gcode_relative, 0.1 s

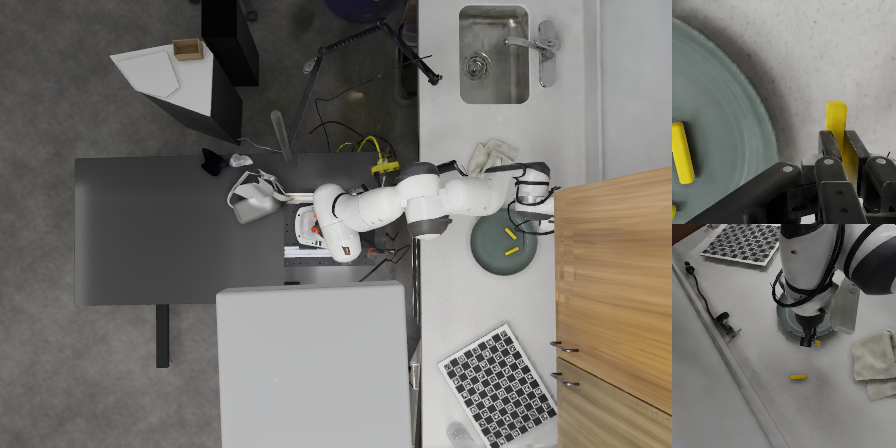R 710 57 87, 8 2 -100, 77 63 7, 10. Camera -26 -46 2010, 1 2 -100, 100 -1 1

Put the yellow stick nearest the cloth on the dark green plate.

G91 G1 X-19.1 Y-17.4 Z-6.1 A-0.2 B-0.1 C0.8 S0.3
